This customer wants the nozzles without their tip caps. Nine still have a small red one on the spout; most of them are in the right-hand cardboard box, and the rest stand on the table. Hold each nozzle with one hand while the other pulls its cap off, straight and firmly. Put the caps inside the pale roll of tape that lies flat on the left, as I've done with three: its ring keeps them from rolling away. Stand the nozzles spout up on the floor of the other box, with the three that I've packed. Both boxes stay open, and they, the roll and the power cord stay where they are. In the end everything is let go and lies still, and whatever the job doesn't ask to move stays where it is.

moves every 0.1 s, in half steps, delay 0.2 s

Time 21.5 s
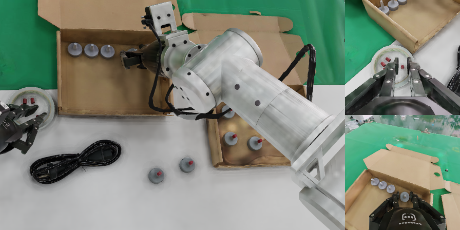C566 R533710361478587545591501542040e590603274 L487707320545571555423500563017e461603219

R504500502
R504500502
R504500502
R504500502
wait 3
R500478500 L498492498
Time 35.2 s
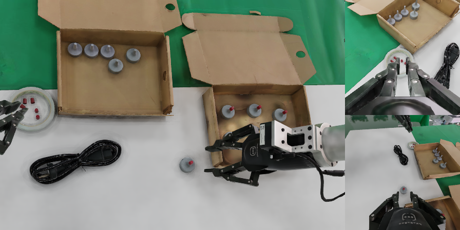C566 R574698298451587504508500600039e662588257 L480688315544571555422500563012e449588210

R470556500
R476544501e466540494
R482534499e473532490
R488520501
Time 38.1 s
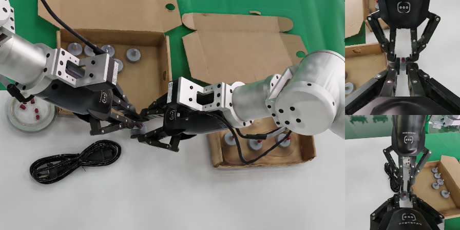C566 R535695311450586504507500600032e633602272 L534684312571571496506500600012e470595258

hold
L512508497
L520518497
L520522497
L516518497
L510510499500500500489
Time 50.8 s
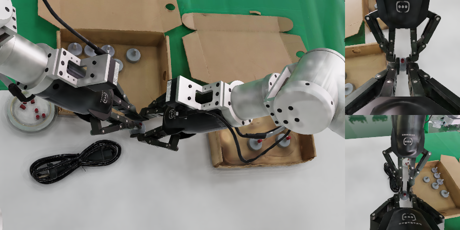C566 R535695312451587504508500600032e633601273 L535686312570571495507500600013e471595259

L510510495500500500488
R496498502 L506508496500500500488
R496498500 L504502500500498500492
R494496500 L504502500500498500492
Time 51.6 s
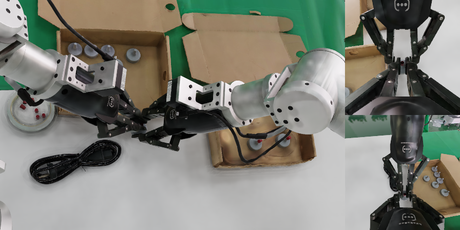C566 R536696312451587504508500600032e633601273 L537688312570571495507499600009e472596258

R508500500 L494466500
R522502501 L486464501
R521500521500512500490 L454478505500492500492
R518502537500526500490 L440486506500482500492
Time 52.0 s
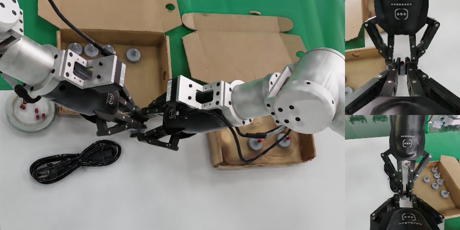C566 R536695312450587504508500600032e633601272 L535683312571571495507500600009e468595256

R507502555500540500490e491518481 L422506503498474500492
R502502564500548500490 L416516503500468500492
R492498564500554502490 L410522503500464500492
R494500564500560502490 L410522499498462500492
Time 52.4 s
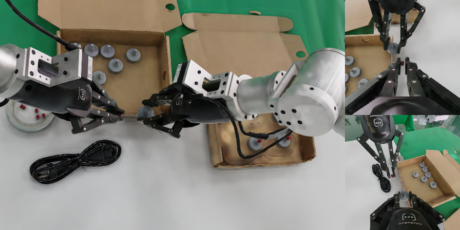C566 R538695324454587518535500594032e632603270 L520682314570571508490499599009e461593248

R492500562498562502490 L412522501498460500492
R492502562498562502490 L410522501500460500492
R494508564498564500490 L410524501498460500492
R496516560498564500490 L410524499498460500492
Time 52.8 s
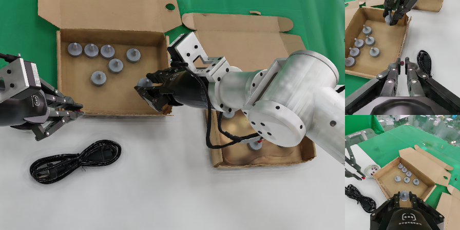C566 R538694340466586537573500568032e620608267 L502686316566570527463499593009e455593235

R496536540498558500490 L414530505500460500492
R501558524498552500490 L418542505498462500492
R502564506496542500490 L455558509498464500492
R504558496496532498490 L491568515498464500492
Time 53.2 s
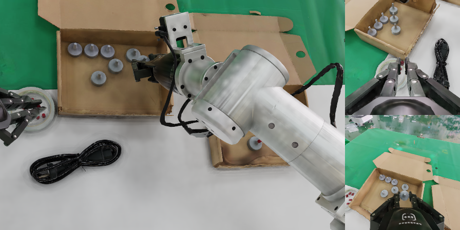C566 R537699351484586549595500531032e602610266 L484692318556570544438499579009e454595225

R504540500498516498490 L517560509498472496492
R502526502e491486521 L516548507500478498492
R507520508e500484526 L506534504500488500492
R509516519 L508522500
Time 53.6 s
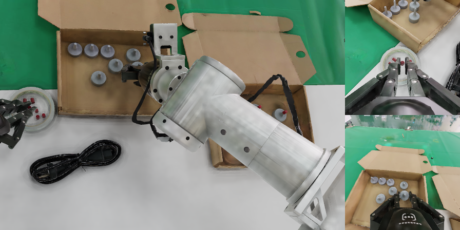C566 R536708350490587548599502516032e592609266 L483704321545571555423499564009e458599222

R507512510500500498514 L500508502500500498514
R502506504500500498509 L500500504500498498510
R502502502500500498507 L500498502500498498508
hold
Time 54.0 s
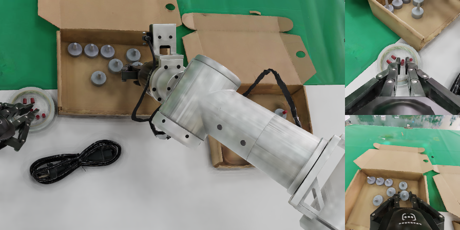C566 R537710352491587549599500517039e591607269 L483707321544571555422500563017e460601222

hold
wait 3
R502482500 L500492496
R502462500 L498482494
R512438497 L491468491
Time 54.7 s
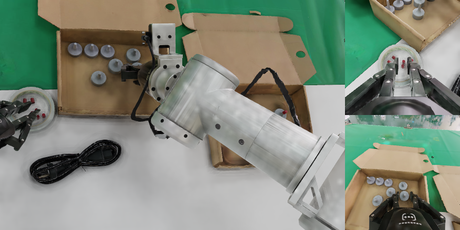C566 R537709352492587549599499517039e593607269 L484706321545570555422500563017e459601221

R527426488 L489458489
R562438474500492502500e610514497 L481446481
R589454461502482502500e645512487 L478440473
R619480455502472498500 L476448470500502502496
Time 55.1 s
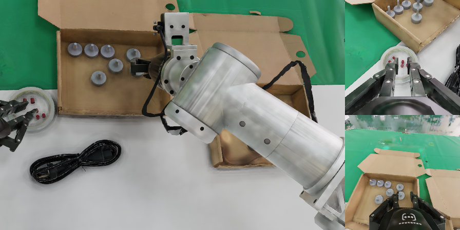C566 R542696349490587548598501519039e606608268 L482698318545570555422501563017e455596216

R609496447500466502500 L481458475
R617502449500462500500 L487472481500500502495
R617500451502460500500 L491482487
R619500453502460500500e635430450 L496492494
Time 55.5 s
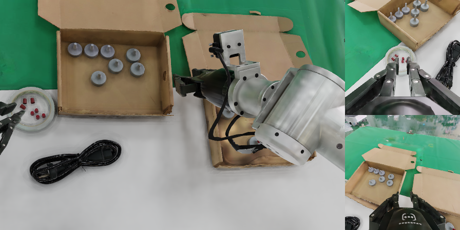C566 R566694340479587545591501542039e636604262 L478689314544571555422500563014e450589210

R621504451500460498500e619418453 L498496500
R608508463500464498500
R594512470502466498500
R571512482502474498500
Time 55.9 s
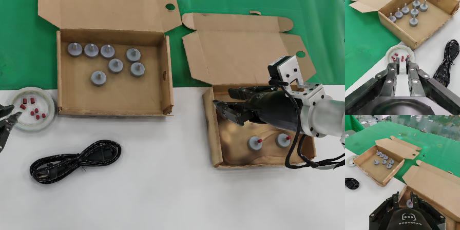C566 R587694329465587536574502567039e660591255 L478688313544571555422500563013e448587209

R559512490502482496500
R528506498502490498500
R516504501
hold
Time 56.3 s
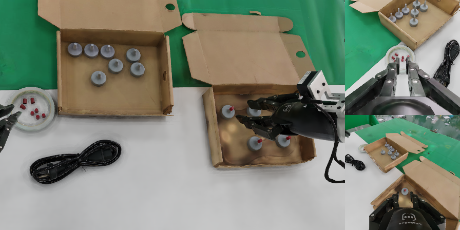C566 R597696326461587532563500577039e667582254 L477688313544571555422500563013e448587209

hold
hold
R493520510
R485542517
R473554518
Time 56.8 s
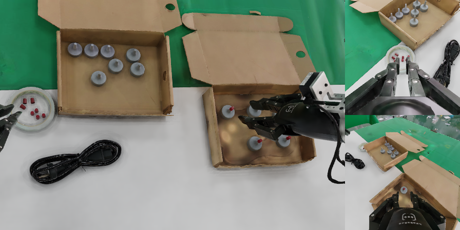C566 R597698327461586532563500577039e666584255 L477688313544571555422500563013e448587209

R475556519
R479544515
R485532511
R492520507
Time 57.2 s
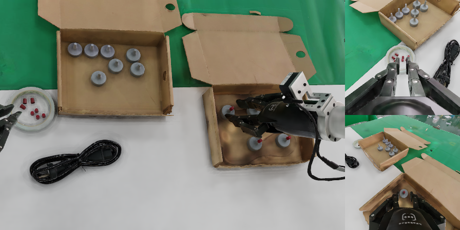C566 R592708330461586532563500578039e660590258 L477688313544571555422500563013e448587209

R494512506e486518497
R496506504500500500461e490514495
R496504498498500500461
R498504494498500500470
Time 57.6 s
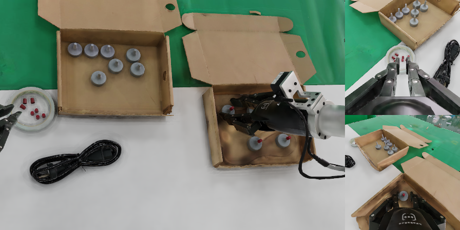C566 R591710332461586532563500577031e657593259 L477688313544571555422500563013e448587209

R500504494498500500470
R500504494498500500470
R498504494
R498504494
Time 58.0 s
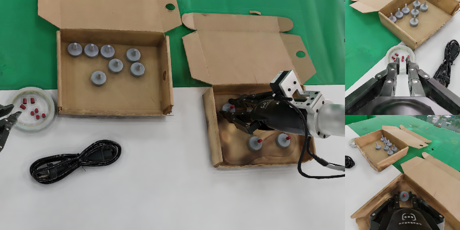C566 R591710332461586532563500577031e657593259 L477688313544571555422500563013e448587209

R500504494
R500504494
R500504494
R498504494
R500504494
R500488496 L518498499500510500500
R500474496 L536498498500520500500
R496444500 L562492504500530498500
R492422504 L578492505500536498500
R454420491504490500490 L596488510502542498500
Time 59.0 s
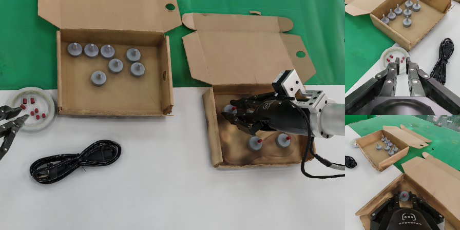C566 R592706331462587531564501577031e659591259 L484689311551571548431500572013e449589214

R421426475504484500490 L606488508502544498500
R386458459500476504490 L612484511502546498500
R377488454500470502490 L610484509502546500500
R373502450500466502490e444544525 L610484511502546498500
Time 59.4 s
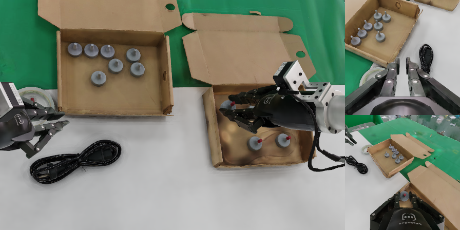C566 R579693326459587528556500583031e659589260 L505688311564571530457501590013e453593227

R373502450500464502490e438544524 L610486509502546498500
R381504455500466502490 L592486510502544498500
R384504457500466502490 L576486509502542498500
R402502470500466500490 L552492509500532500500
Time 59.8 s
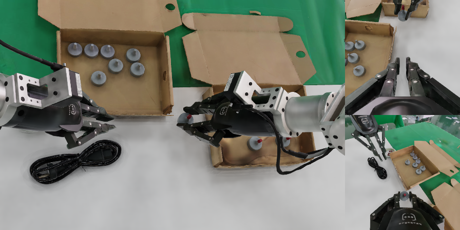C566 R554695316453587516533500594031e648596266 L526686311571570508489500599013e461595244

R417500481502468500490 L538492506500524500500
R444500499502476500490e447516519 L516496505500512500500
R462500502500482500490e455516511 L506496504
R480500505498494500490
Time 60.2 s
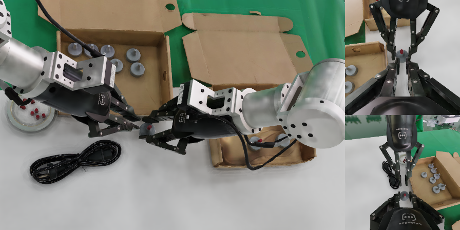C566 R537695311451587506510499599031e637599272 L534685312571570496507500600013e469595257

R492500504
R498498504
R498496502
R498496502
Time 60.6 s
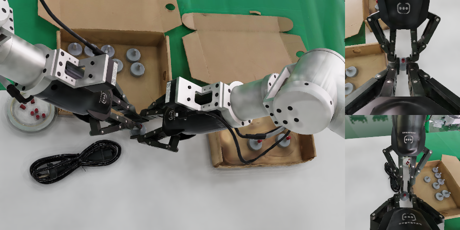C566 R535696311451587503507500600031e633601273 L534685312571570495507500600013e470594258

R498496504
R498498504
R498498504
R498498502
R498496502
R498498502
R498498502
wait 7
L510512499
L518524497
L518524495
